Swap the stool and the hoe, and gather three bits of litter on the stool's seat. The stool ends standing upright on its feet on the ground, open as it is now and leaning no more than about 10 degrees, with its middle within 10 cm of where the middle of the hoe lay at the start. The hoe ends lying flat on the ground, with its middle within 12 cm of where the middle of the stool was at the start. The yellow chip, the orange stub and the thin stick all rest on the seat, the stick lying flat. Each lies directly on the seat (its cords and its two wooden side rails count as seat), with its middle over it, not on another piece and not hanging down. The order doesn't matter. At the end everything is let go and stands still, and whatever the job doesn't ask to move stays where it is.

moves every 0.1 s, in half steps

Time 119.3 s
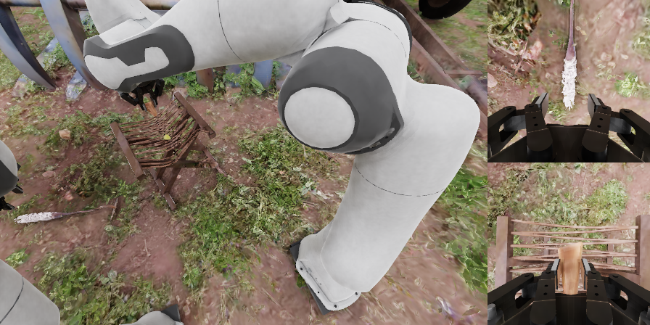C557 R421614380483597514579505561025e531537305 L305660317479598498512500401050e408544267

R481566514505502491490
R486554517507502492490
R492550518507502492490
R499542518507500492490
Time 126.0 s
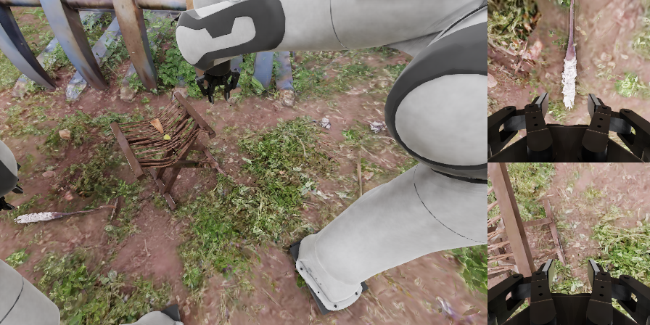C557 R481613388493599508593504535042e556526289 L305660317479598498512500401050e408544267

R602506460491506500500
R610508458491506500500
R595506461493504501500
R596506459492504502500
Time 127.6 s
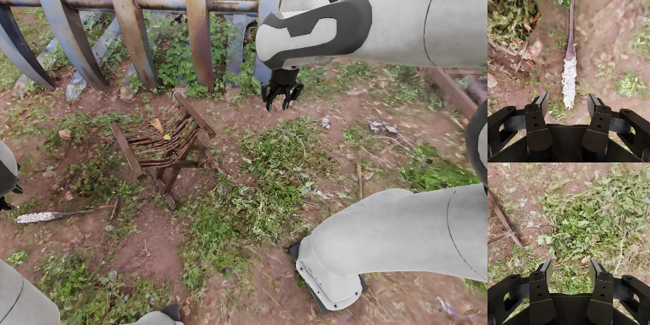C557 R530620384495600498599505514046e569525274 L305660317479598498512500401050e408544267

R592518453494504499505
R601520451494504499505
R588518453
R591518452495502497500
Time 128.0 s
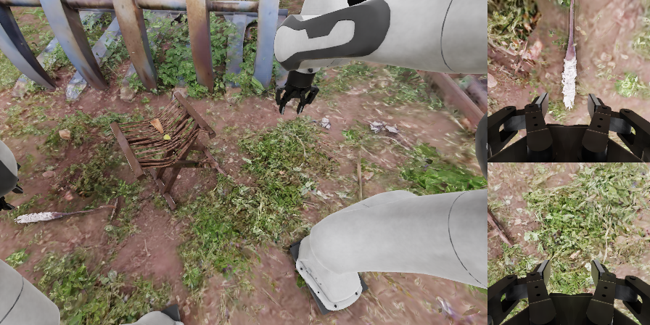C557 R542623382494600496599506509051e570525272 L305660317479598498512500401050e408544267

R591520452495502497500
R598522451495504497500
R583518454495502497500
R583518452495502497500
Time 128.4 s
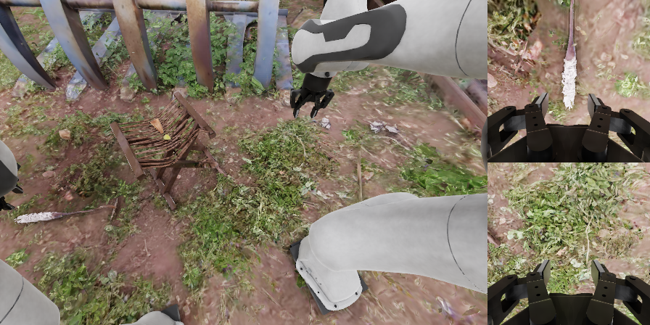C557 R554625381495600494600505503051e572525271 L305660317479598498512500401050e408544267

R586518452495502497500
R594522449494504499500
R579518452494502499500
R580518451494502499506
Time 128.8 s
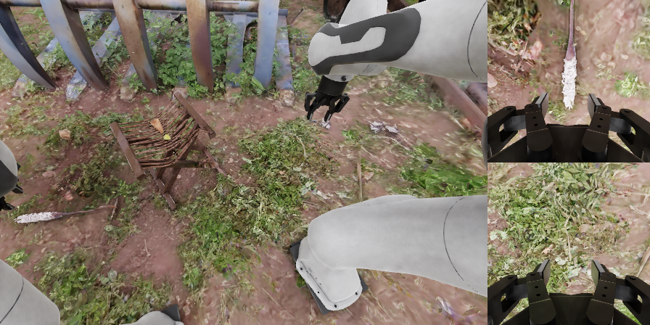C557 R567628379495600492600505498051e572526270 L305660317479598498512500401050e408544267

R582520452494502499506
R588522453492502498505
R573520456494500499500
R574522457492502498500e519504483
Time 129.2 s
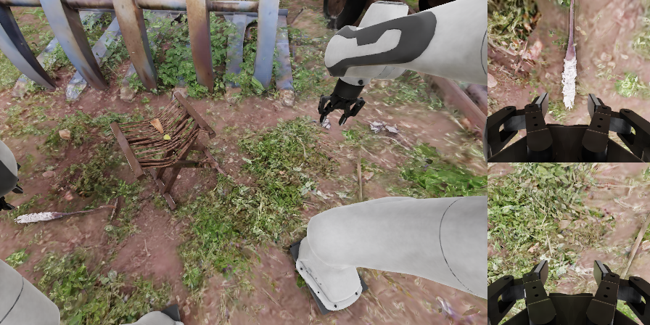C557 R579630376495599491600504493057e573526269 L305660317479598498512500401050e408544267

R578526459492502498500e517504489
R585530458490504497500
R567528462491502500500
R570530464489502499504
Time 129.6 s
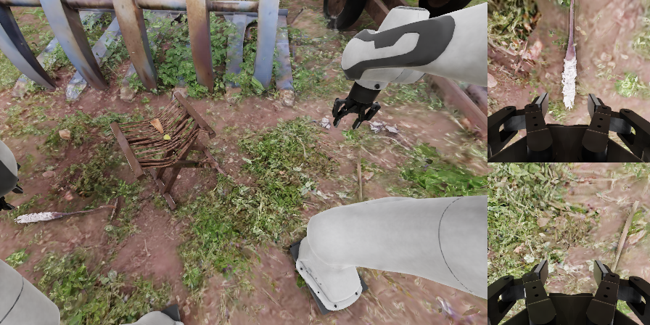C557 R591632373495599489599504487057e575526269 L305660317479598498512500401050e408544267

R576532466489502499500
R588536469488502498500
R576530474490500497500
R581530478490502497500
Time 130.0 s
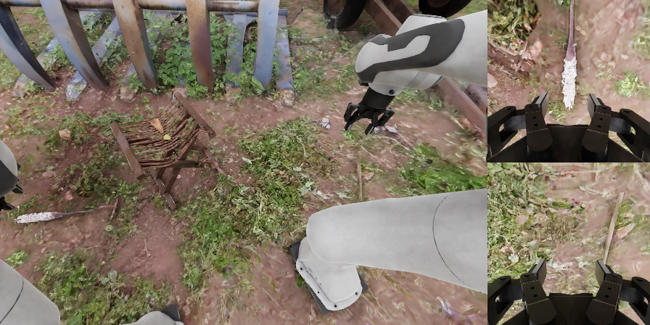C557 R602635370494599487598504483061e575526272 L305660317479598498512500401050e408544267

R584530480490502497500
R590530481490502497500
R579528482490500497500
R573528483490500497505
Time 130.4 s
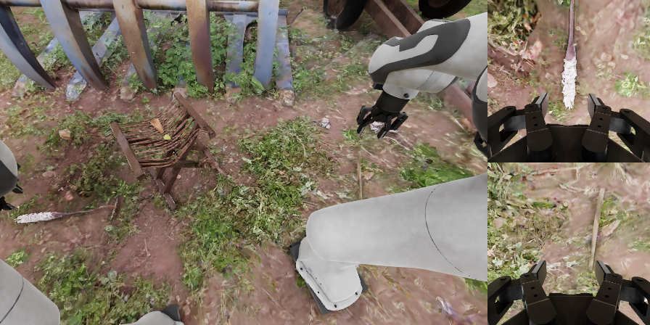C557 R613637368493599485597503478061e576526276 L305660317479598498512500401050e408544267

R561526486490500497505
R553524486492498498500
R546522487494498499500
R539520487494498499500
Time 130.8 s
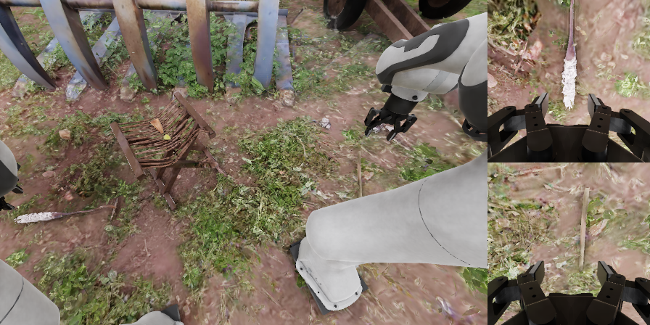C557 R621639367494598483597501475065e576526281 L305660317479598498512500401050e408544267

R532518488496498500500
R525516489496496500500
R522516489496496500500
R520516488495496502500
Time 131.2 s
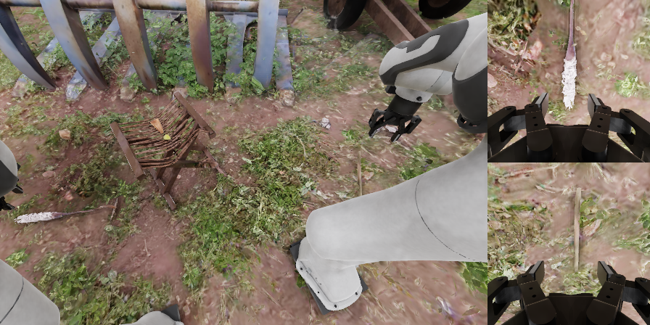C557 R625640367495598482597500474065e576526283 L305660317479598498512500401050e408544267

R521516487495496502500
R518516487496496503500
R513514489496496503500
R505512491496496503500
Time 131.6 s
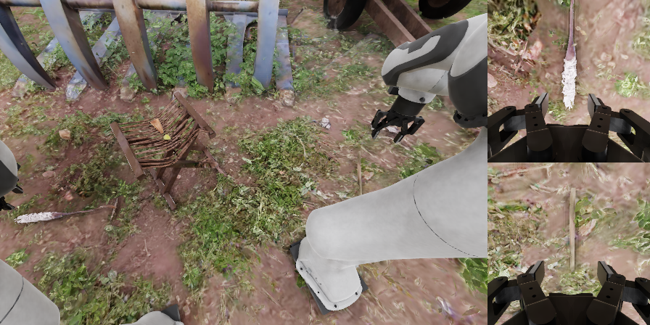C557 R627641366495598481596499473065e576526284 L305660317479598498512500401050e408544267

R500510491498494503500
R499510493498494503500
R498510492498494503500
R498510492
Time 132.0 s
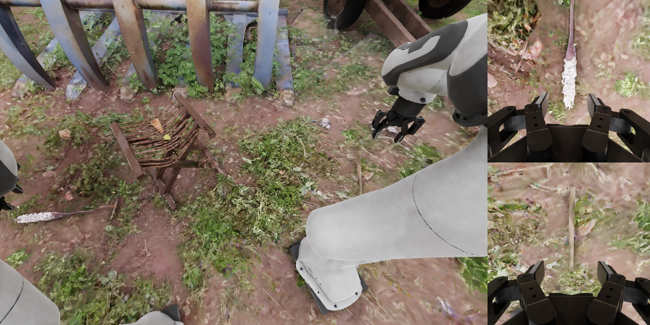C557 R628641366495598481597500475065e576526285 L305660317479598498512500401050e408544267

R497508494
R496506495
R495504497
R494502499
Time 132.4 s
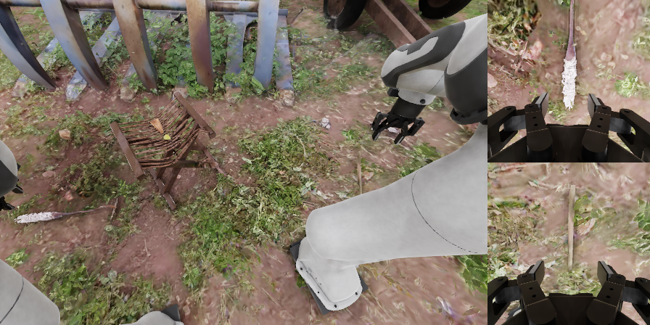C557 R628642365495598480597500476065e576526286 L305660317479598498512500401050e408544267

R494500499
R494500499
R497500498
R497500498
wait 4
R499522502505502498500
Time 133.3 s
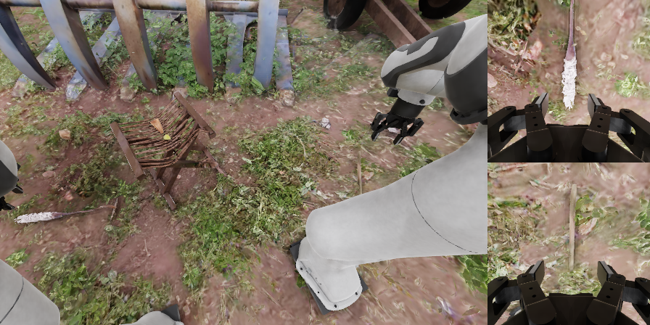C557 R627643365495598480597500476065e576526286 L305660317479598498512500401050e408544267

R500546504508502498500
R502574505514502496489
R503594506514502496489
R508600507512502495490
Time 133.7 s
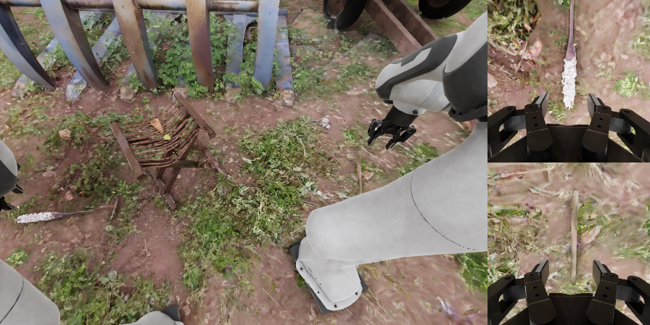C557 R627651366495599487597502474055e576526288 L305660317479598498512500401050e408544267

R510604508510502494493
R513604510511500492493
R512604511511500492494
R513604510511500492494
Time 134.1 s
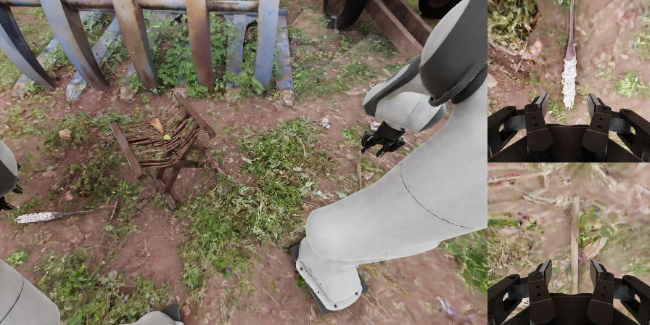C557 R628666367496600495596503473048e576528297 L305660317479598498512500401050e408544267

R511604509509500491495
R509598509507500492494
R507576508504498493500
R505566507
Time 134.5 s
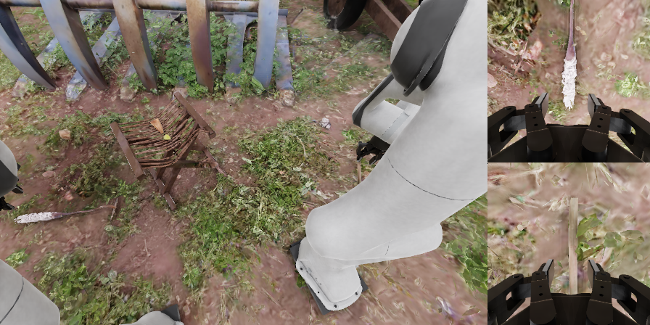C557 R628678367498600500596501473042e575532309 L305660317479598498512500401050e408544267

R505556507
R504548509
R505542512
R505534512
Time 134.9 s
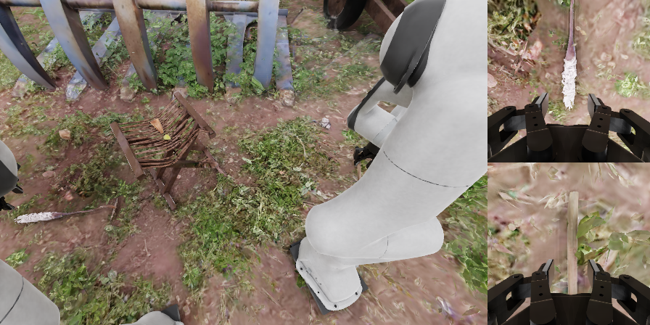C557 R628684366499600500596501473042e576535315 L305660317479598498512500401050e408544267

R506530515
R506528517
R506528517
R506528517
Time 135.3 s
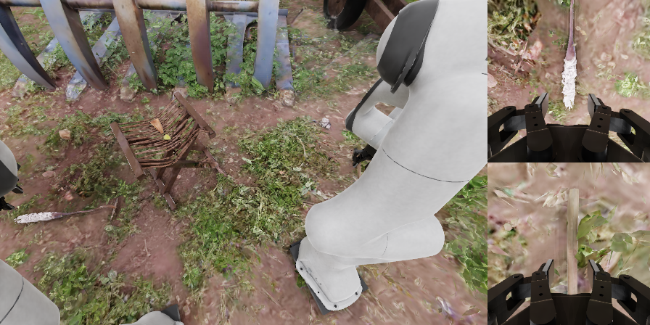C557 R628687366499600500596501473042e576536317 L305660317479598498512500401050e408544267

R506530517
R506528517
R506522517
R506516517
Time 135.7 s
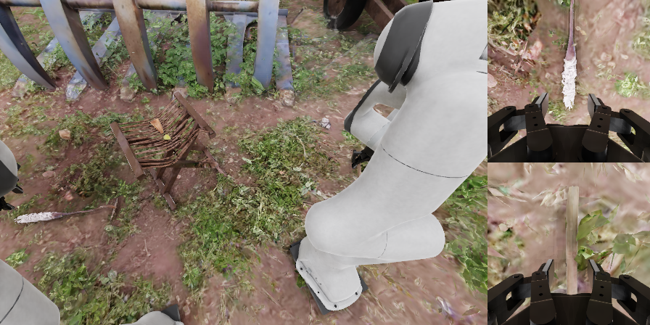C557 R628689366499600500596501473042e577537319 L305660317479598498512500401050e408544267

R504512518
R504510518
R504510518
R504510518
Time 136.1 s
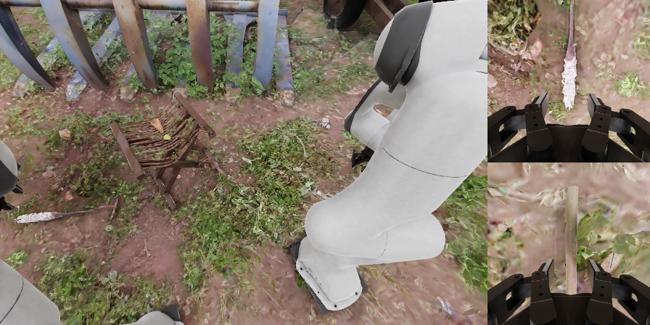C557 R628690366499600500596501473042e577537319 L305660317479598498512500401050e408544267

R504510518501498498460
R504510518501498498460
R504510518501498498460
R501510514500498500476
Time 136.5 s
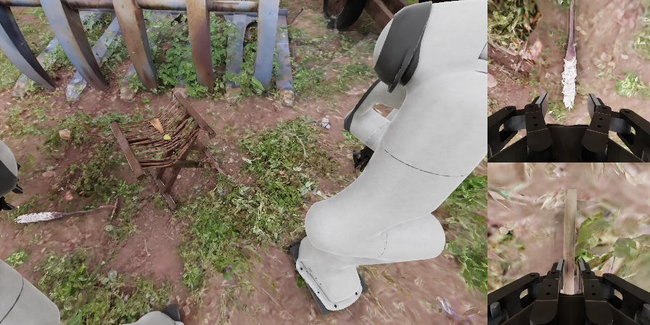C557 R628690367499600500596501473016e577538320 L305660317479598498512500401050e408544267

R504508509498500499485
R503508506498500499485
R503508506498500499485
R503508506
R503508506
R503508506
R503508506
R503508506
R503508506
R503508506
R503508506
R503508506
R503506506
R503508506
R503508506
R503478506
R503450506
R494404506
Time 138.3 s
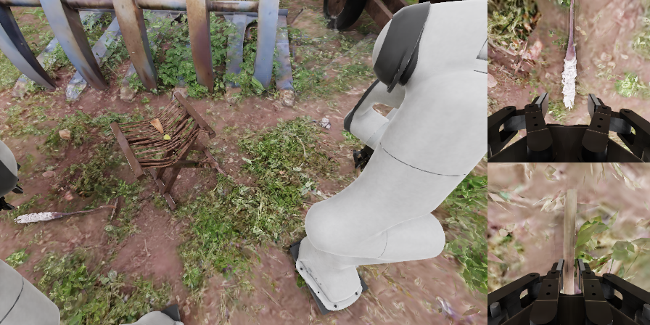C557 R630688368501600500597499474016e576537318 L305660317479598498512500401050e408544267

R480364503
R438340500503508504490
R432372494505508507490
R406378484506510510490
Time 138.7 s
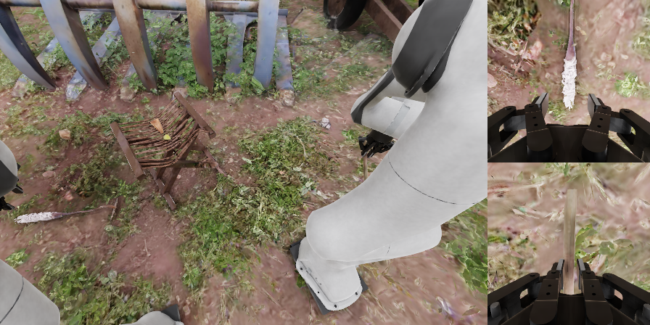C557 R628671372503600499596497473016e574530304 L305660317479598498512500401050e408544267

R380400473504512509490
R360406468501516507490
R355418472502516505490
R361428474502514505490
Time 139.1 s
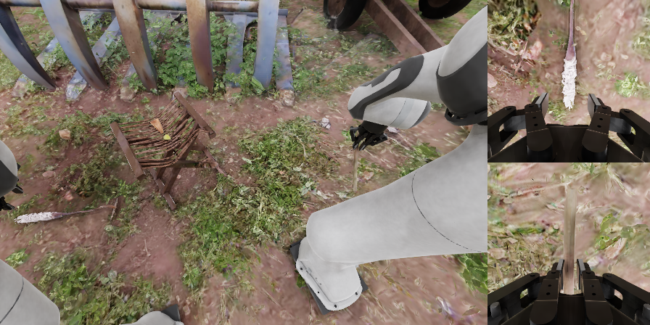C557 R612659373500600499594499467016e575526286 L305660317479598498512500401050e408544267

R379438472501512503490
R414456470499510502490
R421458470500510500490
R419456469500510500490
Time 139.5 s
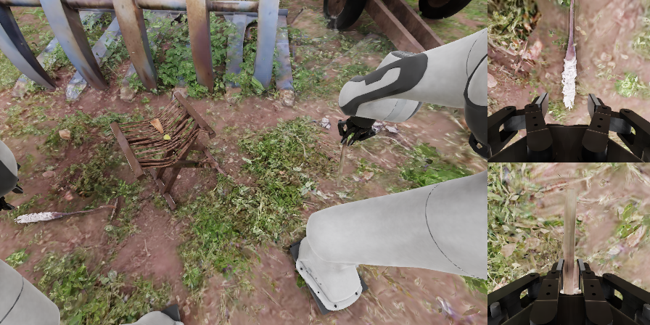C557 R599652373498600500593502463016e575526276 L305660317479598498512500401050e408544267

R409452470498510499490
R423458469499508497490
R421454470499508497490
R421454470501510498490
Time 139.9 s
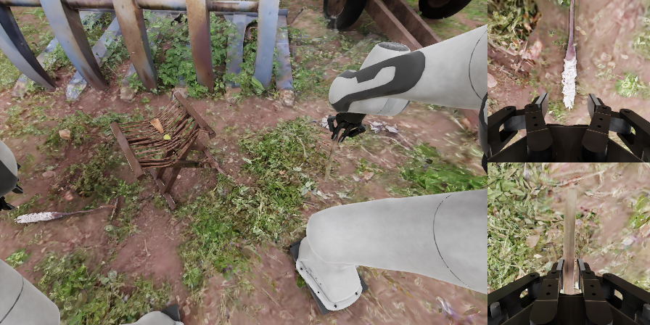C557 R587647373498600499592501460016e574526271 L305660317479598498512500401050e408544267

R413450468499512497490
R428458469501510498490
R423458469500512500490
R422456468500512500490
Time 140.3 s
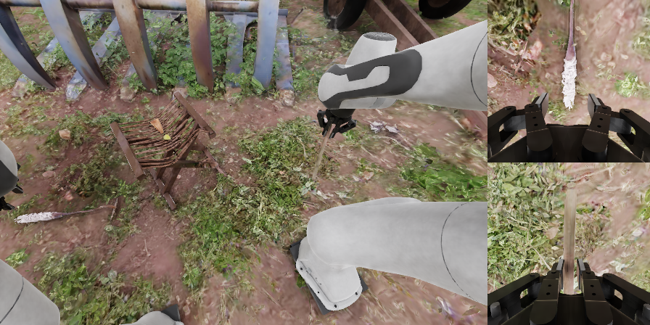C557 R577642373500600500590500457016e573526266 L305660317479598498512500401050e408544267

R413452468499514502490
R428458469499512502490
R426454473499512502490
R425452474499514502490
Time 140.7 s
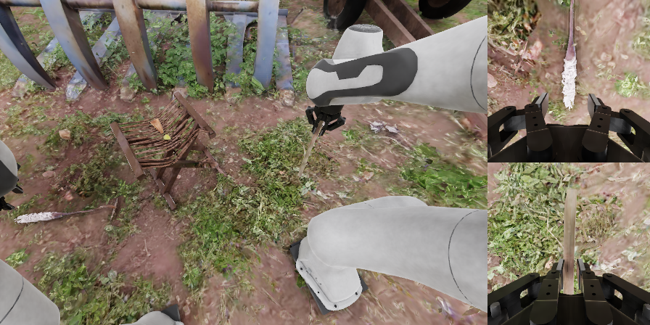C557 R566637372499600499589501454016e573527263 L305660317479598498512500401050e408544267

R417446477500514500490
R433454477500512500490
R433452477500512500490
R431450476498514499490
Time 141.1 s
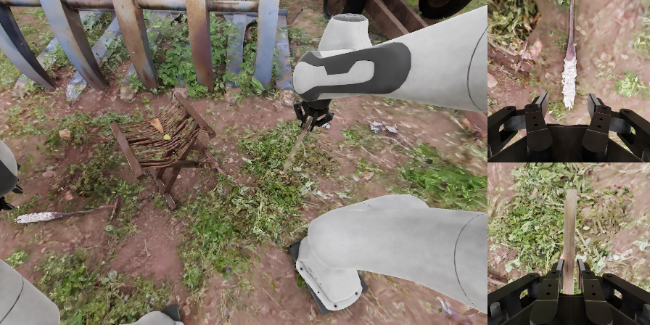C557 R554632372498600500587501450016e572527261 L305660317479598498512500401050e408544267

R424446476498516499490
R439452478498514499490
R436452479498514499490
R435452478498514499490
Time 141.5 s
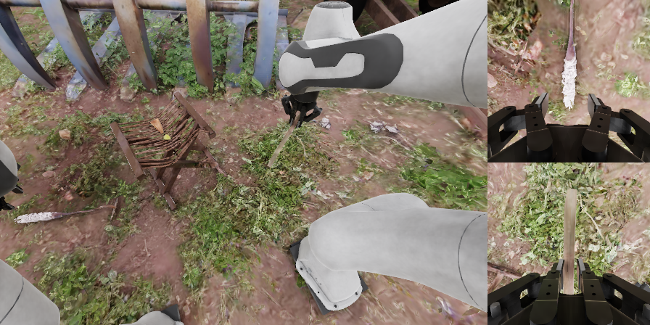C557 R543626372498600500585502447016e572527261 L305660317479598498512500401050e408544267

R426448477498516499490
R441458479498514499490
R438460479498514499490
R437462481497514498490
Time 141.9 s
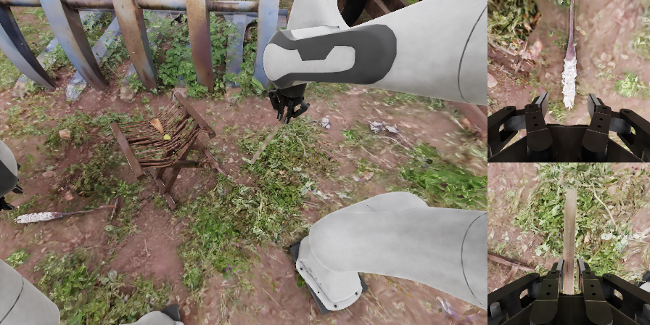C557 R532621372497600500583503444016e571527261 L305660317479598498512500401050e408544267

R428460481497516498490
R442468484497514496490
R437472486497514496490
R433476486496516495490
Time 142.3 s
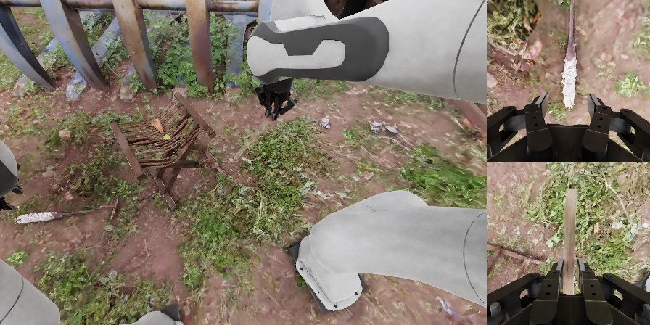C557 R521616370496600501581504441016e570527262 L305660317479598498512500401050e408544267

R423474487495518497490
R440480489495516497490
R435480489495514497490
R433482488494516494490
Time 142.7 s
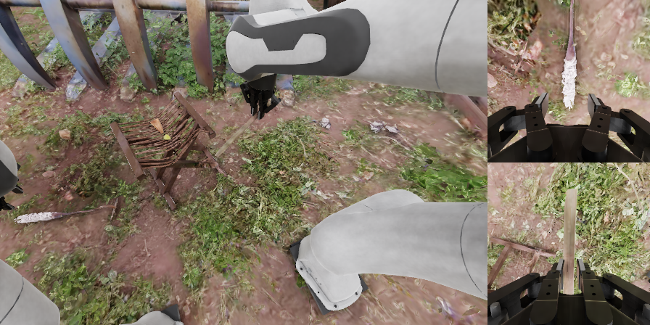C557 R510613369496600501578504438016e567526265 L305660317479598498512500401050e408544267

R423480487494518494490
R438482488496516495490
R434484486496514495490
R433486488496516495490
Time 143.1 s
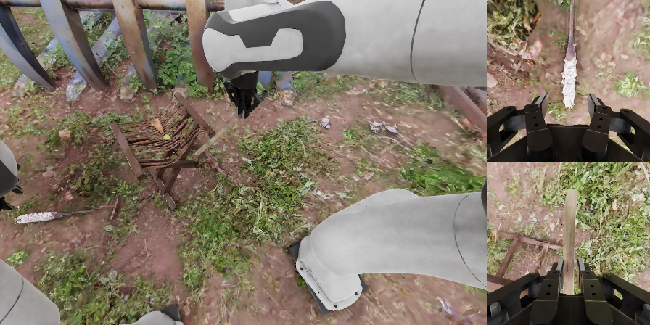C557 R498611368496600500575503434016e564525269 L305660317479598498512500401050e408544267

R424486485496518495490
R441488488496516495490
R437490486496514495490
R434492486496516495490
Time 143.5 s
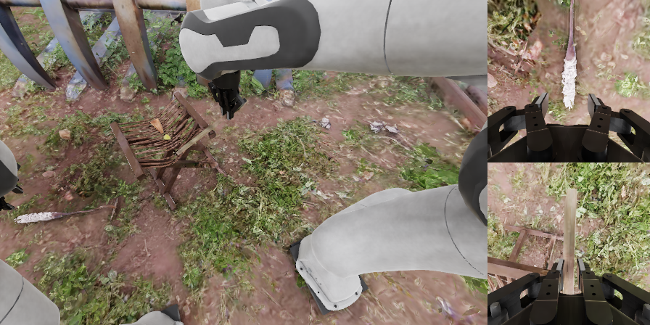C557 R486611367496600500573503431016e561525273 L305660317479598498512500401050e408544267

R424492485497518496490
R441492488497516496490
R436494487498514495490
R433494488498516495490
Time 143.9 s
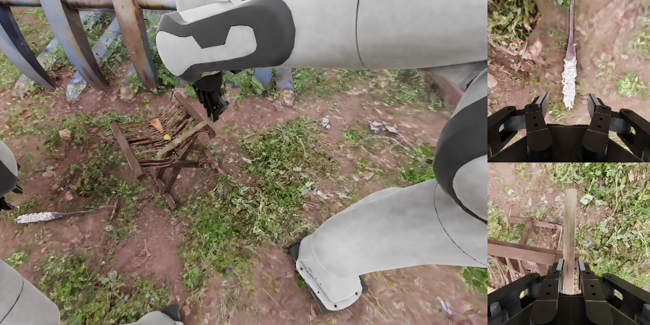C557 R475611364495600499570503429016e557525278 L305660317479598498512500401050e408544267

R422494489498518495490
R440494492498514495490
R438496493501516494490
R436498496501516494490
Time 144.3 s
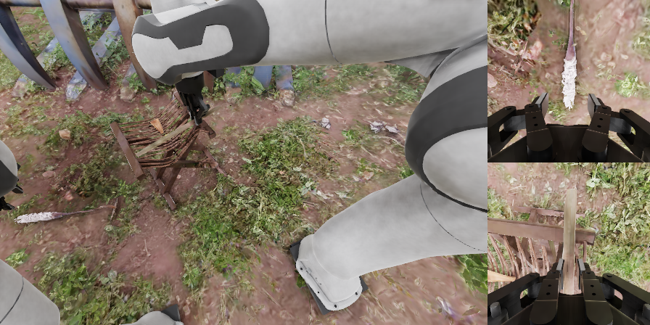C557 R462611362494600497567502425016e553526284 L305660317479598498512500401050e408544267

R431498496502518492490
R443496500503516490490
R459510505506512490490
R476520510506510490490
